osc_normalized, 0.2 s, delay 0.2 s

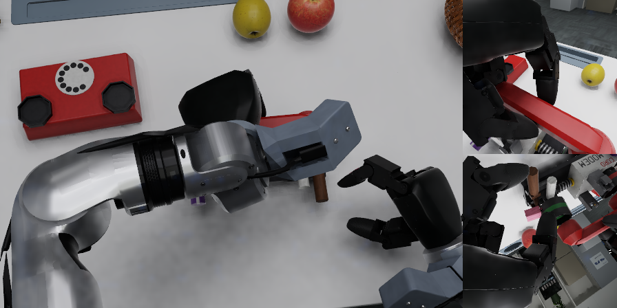R 225 -133 89, 30 73 -61, 76 20 61, 46, tips 3 55 130, 1 110 124, -41 42 60. L 312 -27 143, 6 -30 -95, -100 -2 -5, 23, tips 6 -68 119, 2 -105 125, -40 -49 61. Camera 54 30 776, 34 -3 -94, -8 -100 0

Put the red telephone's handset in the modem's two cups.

[0.000, 0.000, 0.000, 0.000, 0.000, 0.000, -0.04, 0.000, 0.000, 0.000, 0.000, 0.000, 0.000, 0.000, 0.000, 0.000, 0.000, -0.003, -0.001, 0.000, 0.000, 0.000, 0.87, 0.000, 0.000, 0.000, 0.000, 0.000, 0.000, 0.000, 0.000, 0.000]
